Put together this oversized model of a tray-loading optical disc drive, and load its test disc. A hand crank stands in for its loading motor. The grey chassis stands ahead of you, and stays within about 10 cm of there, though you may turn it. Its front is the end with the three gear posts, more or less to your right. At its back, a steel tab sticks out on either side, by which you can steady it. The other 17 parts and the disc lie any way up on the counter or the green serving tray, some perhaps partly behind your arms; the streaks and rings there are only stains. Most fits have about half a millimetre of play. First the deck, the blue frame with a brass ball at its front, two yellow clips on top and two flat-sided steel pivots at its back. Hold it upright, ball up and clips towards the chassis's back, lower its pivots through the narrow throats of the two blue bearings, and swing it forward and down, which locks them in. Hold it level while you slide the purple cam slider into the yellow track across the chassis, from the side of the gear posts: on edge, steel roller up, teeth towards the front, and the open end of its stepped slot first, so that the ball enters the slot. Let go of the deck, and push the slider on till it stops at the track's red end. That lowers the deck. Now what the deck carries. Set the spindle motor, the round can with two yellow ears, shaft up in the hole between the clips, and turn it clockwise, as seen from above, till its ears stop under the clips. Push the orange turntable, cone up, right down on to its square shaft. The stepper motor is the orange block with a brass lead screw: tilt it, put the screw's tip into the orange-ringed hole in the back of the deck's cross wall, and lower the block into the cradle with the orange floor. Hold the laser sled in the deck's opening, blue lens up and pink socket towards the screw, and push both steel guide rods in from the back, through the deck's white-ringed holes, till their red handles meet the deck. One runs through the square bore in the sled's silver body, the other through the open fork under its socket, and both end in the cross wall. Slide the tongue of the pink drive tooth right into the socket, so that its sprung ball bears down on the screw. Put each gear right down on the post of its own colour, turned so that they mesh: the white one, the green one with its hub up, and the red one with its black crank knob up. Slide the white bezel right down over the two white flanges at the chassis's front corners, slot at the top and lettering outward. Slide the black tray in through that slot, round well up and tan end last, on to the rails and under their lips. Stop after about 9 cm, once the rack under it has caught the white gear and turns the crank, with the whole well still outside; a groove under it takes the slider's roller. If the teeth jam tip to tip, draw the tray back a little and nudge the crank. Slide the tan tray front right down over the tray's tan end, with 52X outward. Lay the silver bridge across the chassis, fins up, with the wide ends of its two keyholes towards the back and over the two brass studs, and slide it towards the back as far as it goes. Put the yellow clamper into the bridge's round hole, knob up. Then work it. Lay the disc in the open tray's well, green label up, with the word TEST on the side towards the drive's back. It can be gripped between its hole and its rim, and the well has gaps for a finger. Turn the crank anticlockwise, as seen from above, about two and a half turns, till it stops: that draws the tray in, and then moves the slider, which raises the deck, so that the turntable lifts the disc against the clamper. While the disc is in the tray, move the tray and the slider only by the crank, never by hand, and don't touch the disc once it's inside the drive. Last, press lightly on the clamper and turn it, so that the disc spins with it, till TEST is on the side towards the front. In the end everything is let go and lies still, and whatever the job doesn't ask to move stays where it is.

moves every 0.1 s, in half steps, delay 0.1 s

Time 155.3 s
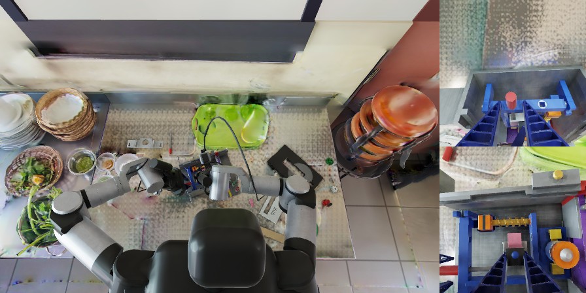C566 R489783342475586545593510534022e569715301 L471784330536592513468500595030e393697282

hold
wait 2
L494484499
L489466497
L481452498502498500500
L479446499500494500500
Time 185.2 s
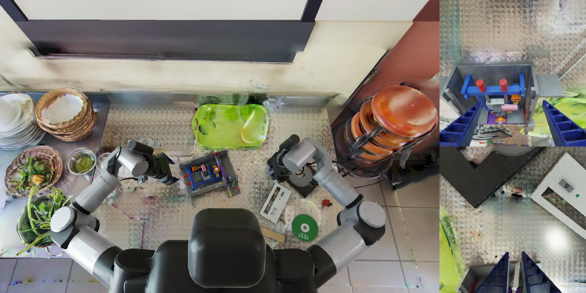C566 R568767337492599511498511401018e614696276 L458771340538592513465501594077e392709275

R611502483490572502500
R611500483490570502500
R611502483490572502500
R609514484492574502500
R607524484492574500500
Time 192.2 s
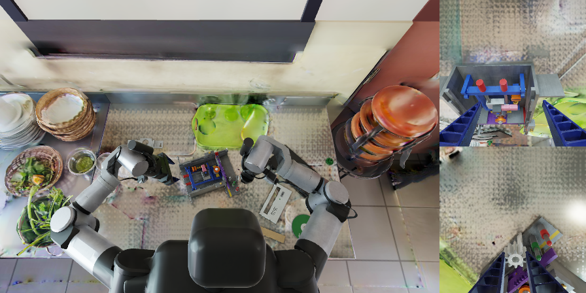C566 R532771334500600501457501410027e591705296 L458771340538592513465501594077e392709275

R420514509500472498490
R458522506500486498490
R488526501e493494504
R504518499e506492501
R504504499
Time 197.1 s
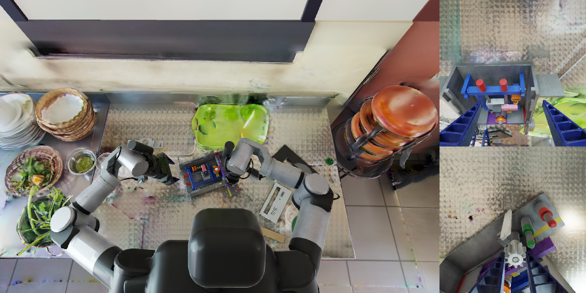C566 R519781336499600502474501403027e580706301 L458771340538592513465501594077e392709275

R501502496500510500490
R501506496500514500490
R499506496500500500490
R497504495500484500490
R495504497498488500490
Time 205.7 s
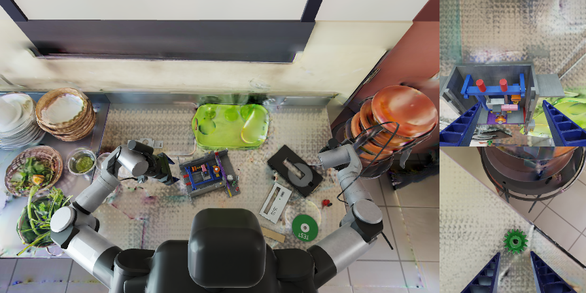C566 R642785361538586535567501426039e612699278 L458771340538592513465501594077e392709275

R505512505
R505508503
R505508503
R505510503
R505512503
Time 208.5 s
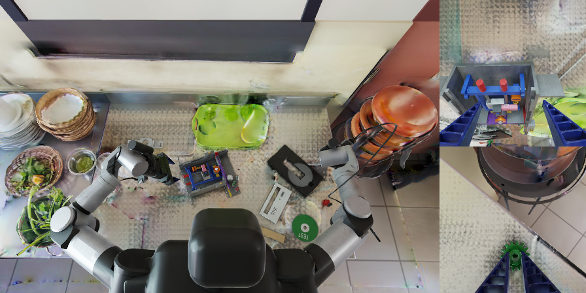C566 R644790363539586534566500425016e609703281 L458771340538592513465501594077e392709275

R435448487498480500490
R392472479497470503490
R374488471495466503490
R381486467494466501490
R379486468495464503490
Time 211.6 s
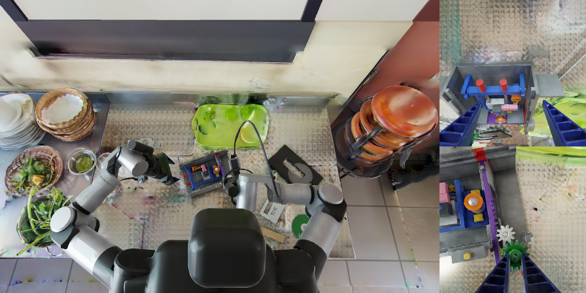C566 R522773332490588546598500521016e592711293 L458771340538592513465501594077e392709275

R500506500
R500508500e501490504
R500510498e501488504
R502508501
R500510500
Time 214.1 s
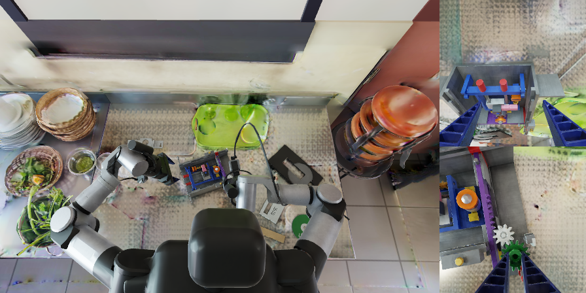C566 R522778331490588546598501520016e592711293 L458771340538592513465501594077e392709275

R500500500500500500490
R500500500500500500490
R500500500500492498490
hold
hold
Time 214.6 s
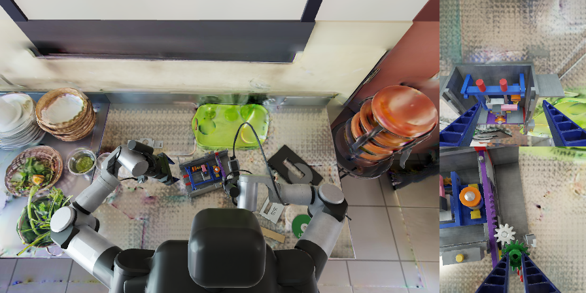C566 R522777331488588545597500525016e593710293 L458771340538592513465501594077e392709275

hold
R500496500502502500490
R500492500
R500492500502512501490
R500496500502524501490
R500502500502514500490
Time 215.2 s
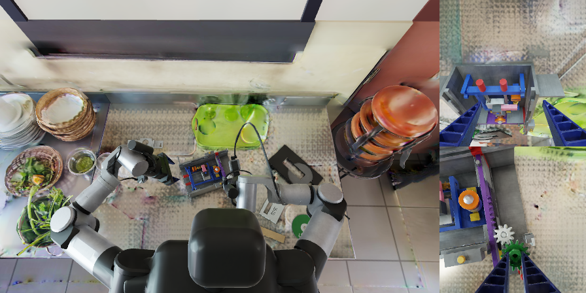C566 R522776331492588547599501516016e592711293 L458771340538592513465501594077e392709275

R500506500
R500508500
R500508500
R500508500e499490504
R500508500e499490506
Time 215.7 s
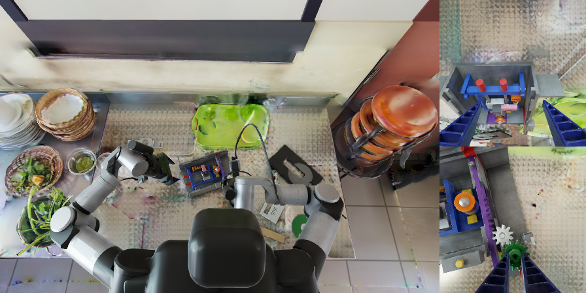C566 R522778331493588548599500515016e590712293 L458771340538592513465501594077e392709275

R500510500
R500512500
R500512500
R500514500
R500500500
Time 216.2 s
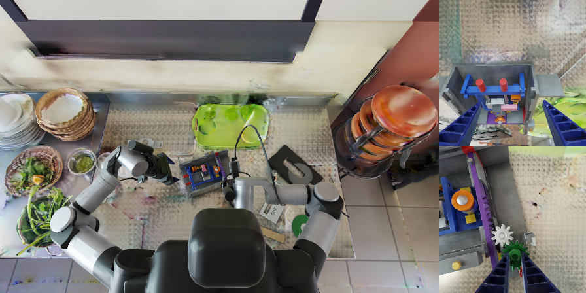C566 R522779331493587548599500515016e590711294 L458771340538592513465501594077e392709275

R500500500
hold
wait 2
R500500500500500500514
R500500500500500500508
R500500500500500500505
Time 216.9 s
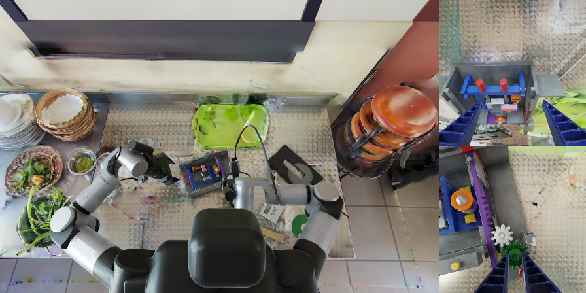C566 R522780331493588548599500515022e590711294 L458771340538592513465501594077e392709275

hold
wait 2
R502482491
R502466481
R509458479501506504500
R517458477498514509500
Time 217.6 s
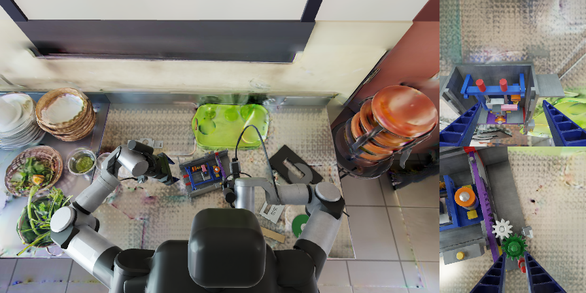C566 R523775329493588547599500513025e592710293 L458771340538592513465501594077e392709275

R541476482494536518500
R559492488490554525500e560484461
R571500487486562528500e568482449
R572498491487564530500
R573502488486566528500
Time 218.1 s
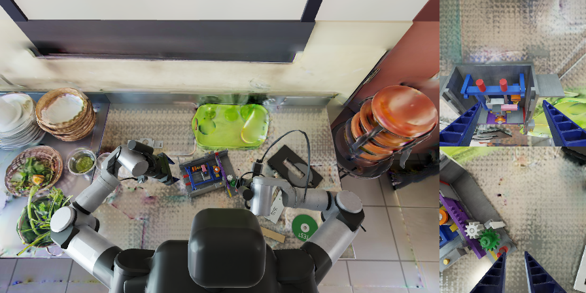C566 R539771324494591541591522464025e606705283 L458771340538592513465501594077e392709275

R573502488488568526500
R571502489488568526500
R573502488488566526500
R576502490489568521500
R576504490488570519500e531472439
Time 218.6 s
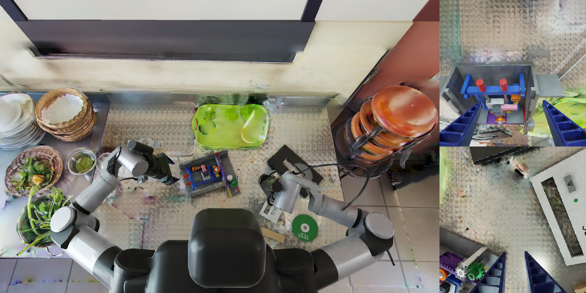C566 R558772321496594533544531416025e619697266 L458771340538592513465501594077e392709275

R574504490488570519500e527470440
R578502491488570519500
R578502491490570517500
R578504489489570515500
R575504488489570515500
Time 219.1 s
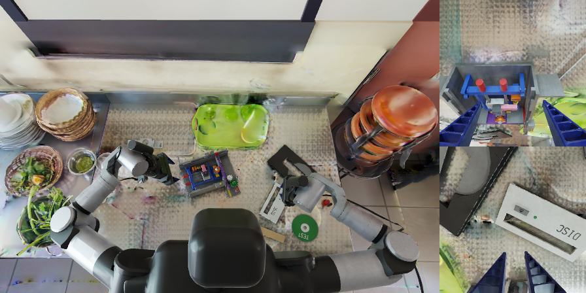C566 R575773318498597525483524404025e624687254 L458771340538592513465501594077e392709275

R578502489489572513500
R578502489488572511500e499454480
R578504491488572511500e496456484
R578504489490572511500
R580502489491572506500
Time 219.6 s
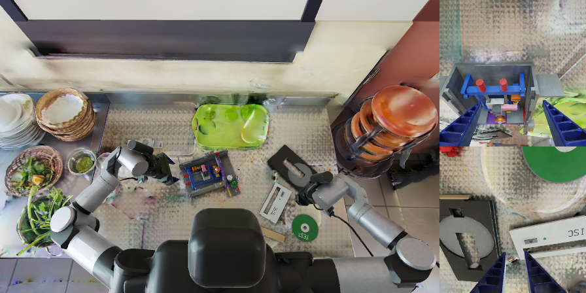C566 R594773316498599515424509436025e624674249 L458771340538592513465501594077e392709275

R577502487489570505500
R578504489489572505500
R580504489491574504500
R577504487490572502500
R577504487490572500500
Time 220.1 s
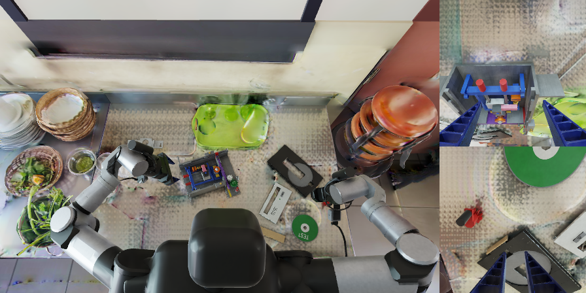C566 R614774313500600506400500498025e622667249 L458771340538592513465501594077e392709275

R571504489492572502500
R559500496494556501500
R544500495494542501500e509536494
R523498501498522500500
R507498502
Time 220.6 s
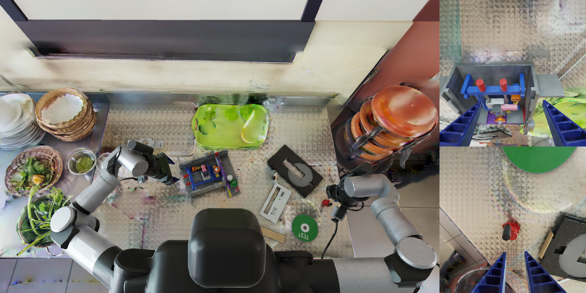C566 R628775310500600499412501548025e624673248 L458771340538592513465501594077e392709275

hold
hold
R502506500500500500515
R504512499502500500515
R502514500502500500508
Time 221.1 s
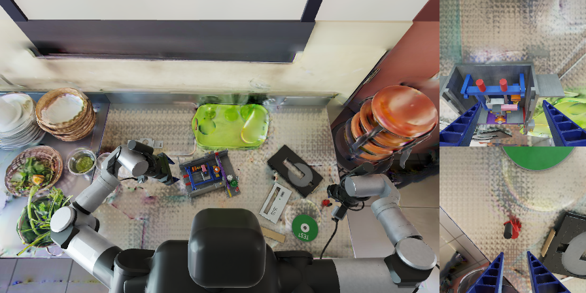C566 R629775311500600500413500549038e624675248 L458771340538592513465501594077e392709275

R503514497
R500514498
R501514498
R501514498
R502514500
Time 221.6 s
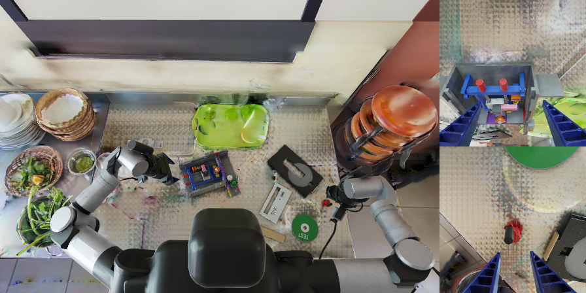C566 R629779310501600500413500549038e625677247 L458771340538592513465501594077e392709275

R500514500
R500514498
R500514498
R500514500
R500514500
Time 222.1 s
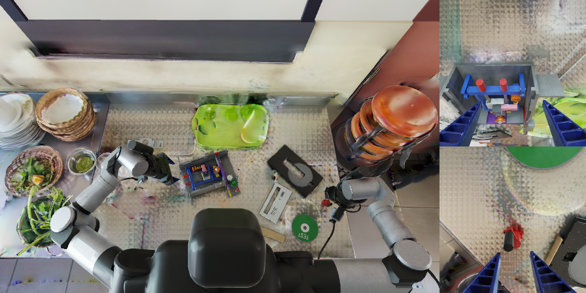C566 R629782310501600500413500549038e625681247 L458771340538592513465501594077e392709275

R501514498
R501514498
R500514500
R500514500
R500514498
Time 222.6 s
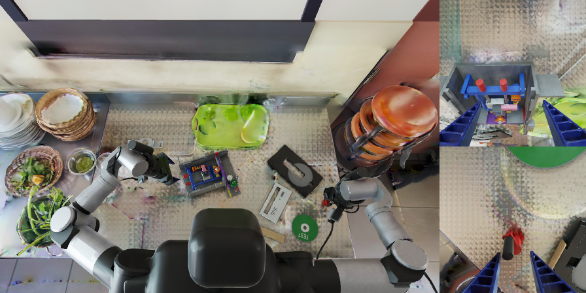C566 R630785310501600500413500549038e625684247 L458771340538592513465501594077e392709275

R500514498
R500514500
R502514500
R501514498
R500516498
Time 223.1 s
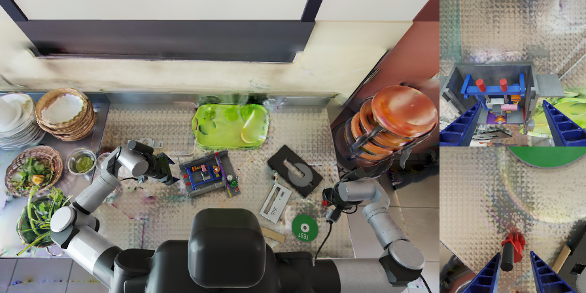C566 R630789310501600500413500549038e625687247 L458771340538592513465501594077e392709275

R500514500
R500508500
hold
hold
hold
R500500500500502500462
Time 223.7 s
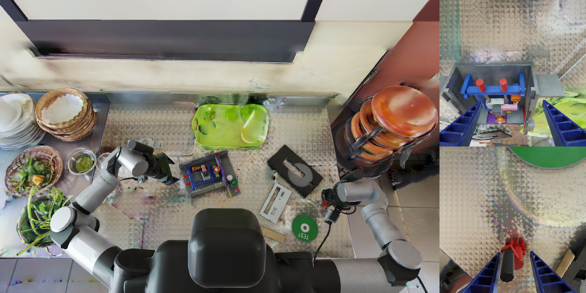C566 R630791310501600500413501549038e625689247 L458771340538592513465501594077e392709275

R500500500500502500462
R500500500500500500476
R500500500500500500484
R500500500500500500484
R500500500500500500484
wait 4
R488470501500494500490
R476438504500486500490
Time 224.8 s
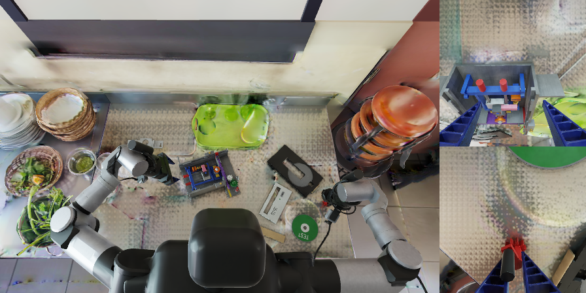C566 R629789310500600500413501548017e625688248 L458771340538592513465501594077e392709275

R431446513500460500490
R390472514500438500490
R370480515500430502490
R372480515500430502490
R372480517500430502490
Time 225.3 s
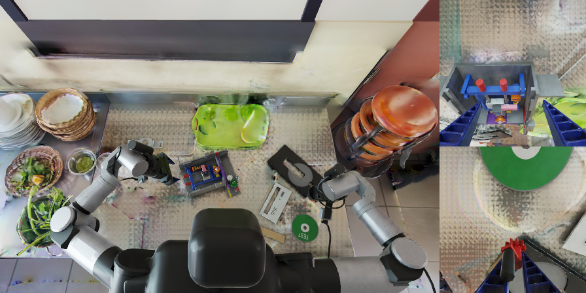C566 R604780313501600500400501499017e624687252 L458771340538592513465501594077e392709275

R373480518500430502490
R371478519500430502490
R373478518500430500490
R373478518502430500490
R373478518502432501490e448550583
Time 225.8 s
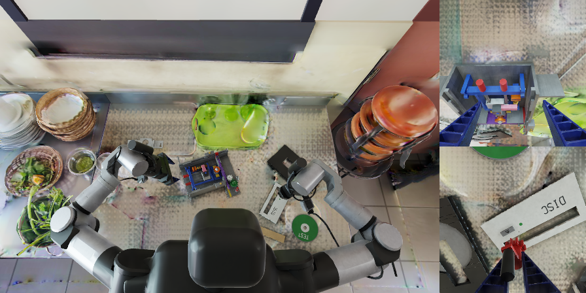C566 R571775318500600500421500438017e617700267 L458771340538592513465501594077e392709275

R374478516500432502490
R377480518500430500490
R377480519502432500490
R377480518502432500490e416488586
R397490515500442500490e426476569
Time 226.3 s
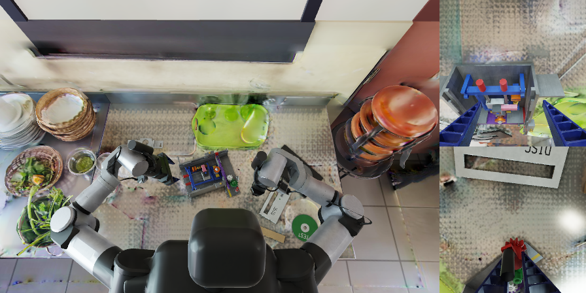C566 R538770322499600501475500403017e600708287 L458771340538592513465501594077e392709275

R415500514500452500490
R454516507500474500490
R488526503
R504518499e502490501
R501506496e503484503
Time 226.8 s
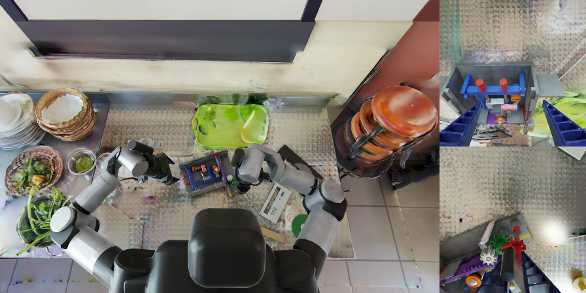C566 R527772324499600501496501400017e590706296 L458771340538592513465501594077e392709275

hold
hold
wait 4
R500502500500486498490
R500502500499470496490
R500504500499464496490
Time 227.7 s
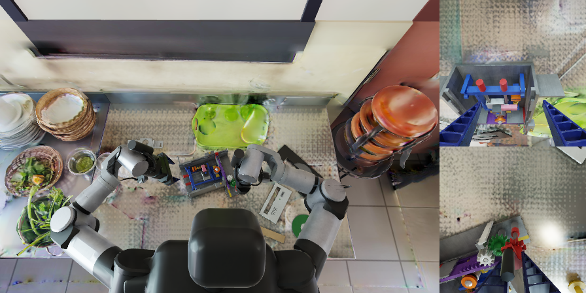C566 R527773324500600500504500400017e590704297 L458771340538592513465501594077e392709275

R500504500499464496490
R500504500499478496490e494480510
R500506500500490498490e498478507
R505506503
R504506499
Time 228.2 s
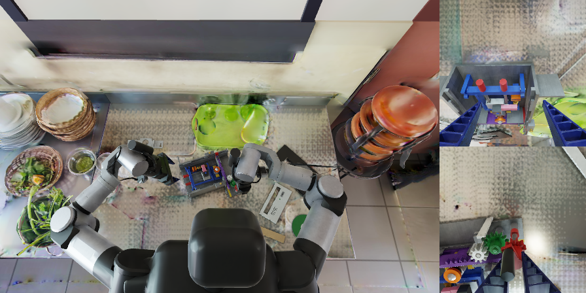C566 R527774323502600500526500403017e588701298 L458771340538592513465501594077e392709275

R502506500
R502508500
R500510500
R500512500
R502514500e499494502
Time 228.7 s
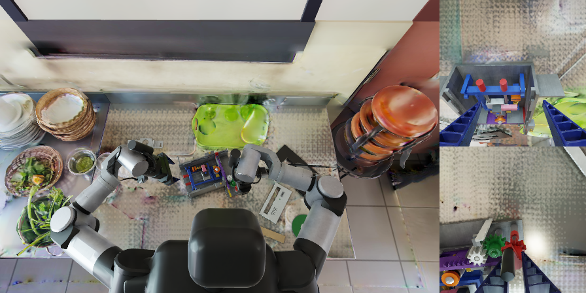C566 R527775323502600500526500403017e588702298 L458771340538592513465501594077e392709275

R502514501e499492502
R502512501
R502514500
R502512500
R502512500
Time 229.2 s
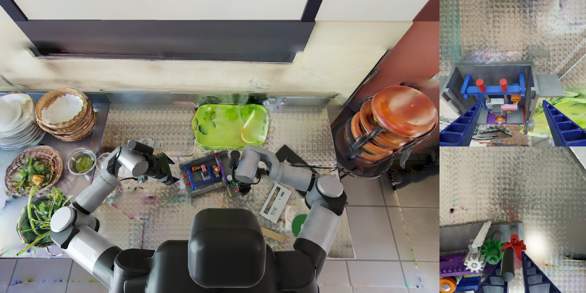C566 R527779323502600500526500403017e588702298 L458771340538592513465501594077e392709275

R502514500
R502512500
R502506500
R502504500
R502504500
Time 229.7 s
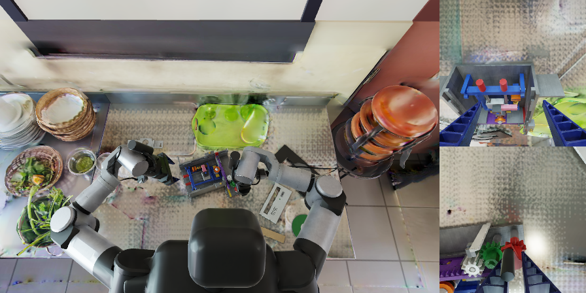C566 R527780323502600500526500403017e588702298 L458771340538592513465501594077e392709275

R502504500
R502504500
R502504500
R502504500
R502504500
R502504500500500498514
R502504500500500498508
R502504500500500500505
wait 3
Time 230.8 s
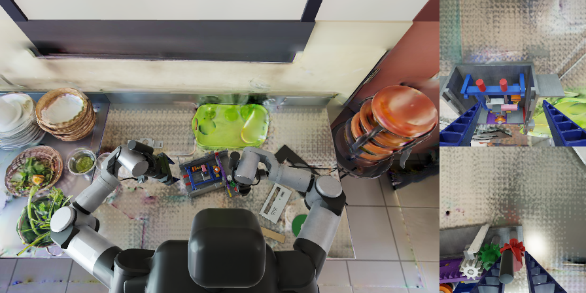C566 R527781323502600500526499403025e588702298 L458771340538592513465501594077e392709275

R499484502
R499466502
R502454501500498500500
R508452498500496500500
R545468489500480500500
R577484479500464502500
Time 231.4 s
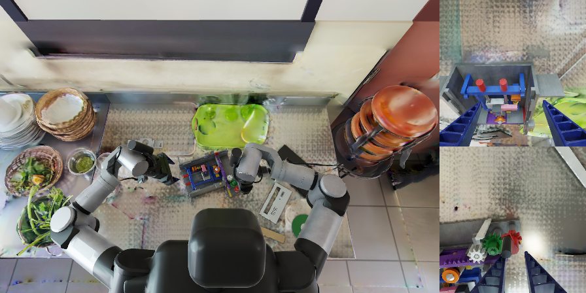C566 R529772322502600500530499405025e591698297 L458771340538592513465501594077e392709275

R604496471500460500500
R605498466498456500500
R601512467498456500500
R595524469500458502500
R584550472499458502500
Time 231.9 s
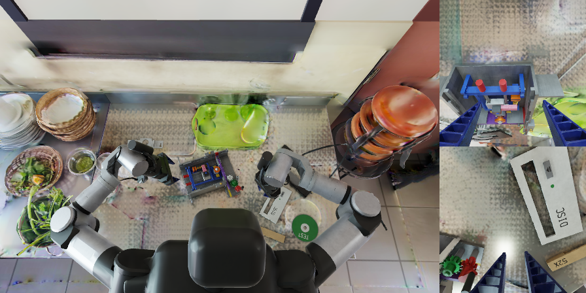C566 R555772316501600501566500425025e609692283 L458771340538592513465501594077e392709275

R572572476499458502500
R556566478498470500500
R543548483498480499500
R521524493500488500500
R507508496e502512493
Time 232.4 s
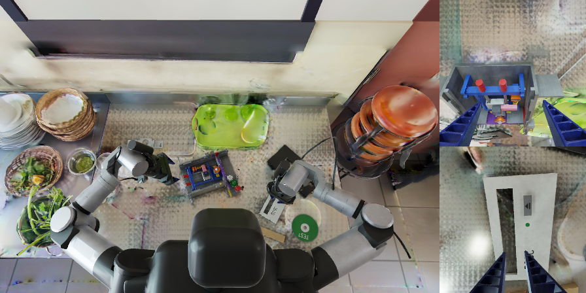C566 R570786311499600500585501448025e616692273 L458771340538592513465501594077e392709275

Re501510498
hold
hold
hold
R500500500500500500540
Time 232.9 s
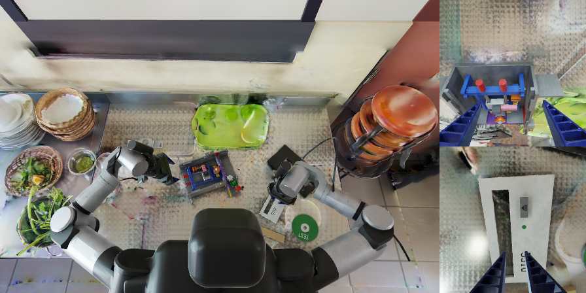C566 R570786311499600500585501448025e617693272 L458771340538592513465501594077e392709275

R500500500500500500540
R500500500500500500540
R500500500500500500540
R500500500500500500532
R500500500500500500516
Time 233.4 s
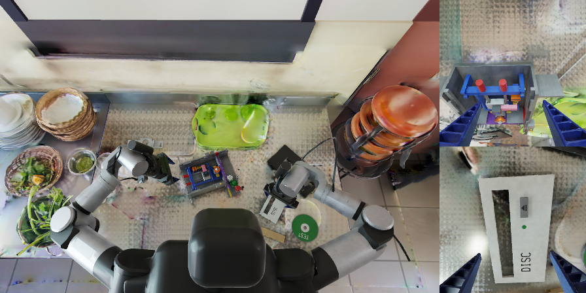C566 R570786311499600500585501448093e617693272 L458771340538592513465501594077e392709275

hold
hold
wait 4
R502506501
R504510501
R506512501
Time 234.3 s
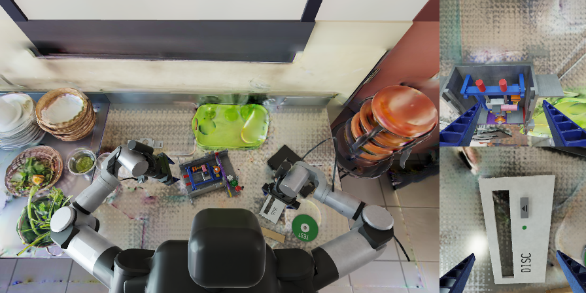C566 R570787311499600501585501448102e617694272 L458771340538592513465501594077e392709275

R506514499
R506514499
R504514499500502498500
R504516499
R501514498
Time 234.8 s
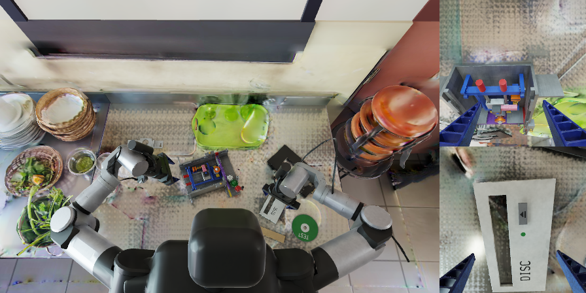C566 R571790311500600501585501448102e616695272 L458771340538592513465501594077e392709275

R501514498
R502514500
R504516499
R502514500
R501508498
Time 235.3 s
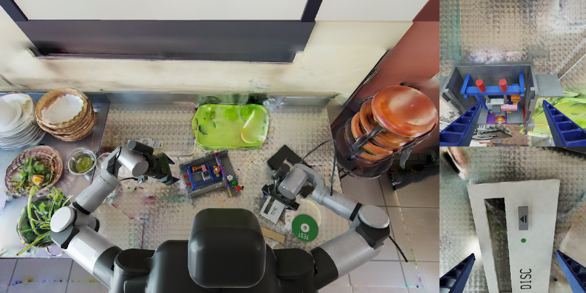C566 R571793311500600501585500447102e616697273 L458771340538592513465501594077e392709275

R501504498
hold
hold
hold
R502502500500500500460
R502502500500500500460
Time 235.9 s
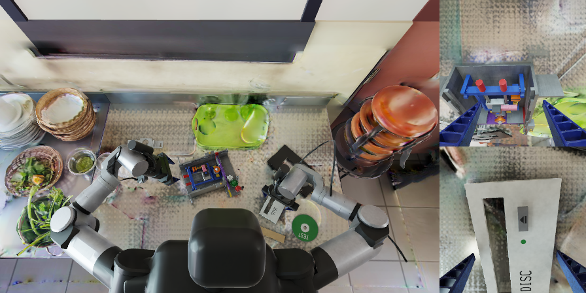C566 R571794311500600501585501448089e616697273 L458771340538592513465501594077e392709275

R502500500500500498460
R502500500500500498460
R502500500500500500460
R502502500500500500460
hold
